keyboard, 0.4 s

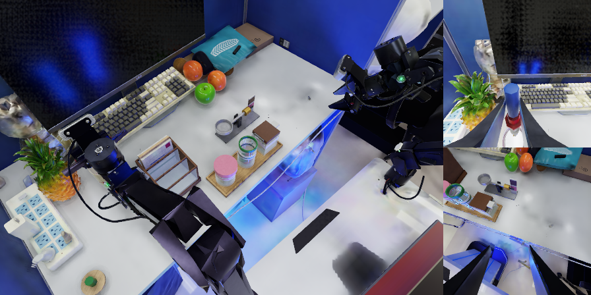R 329 579 567, -60 74 29, 44 0 90, 55. L -350 558 412, -70 15 70, 71 -2 71, 22. Camera 766, 0 83 56, 100 0 0

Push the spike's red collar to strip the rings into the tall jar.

R> d2 w1 l1 L> a9 f23 w9 k2 l3 x22
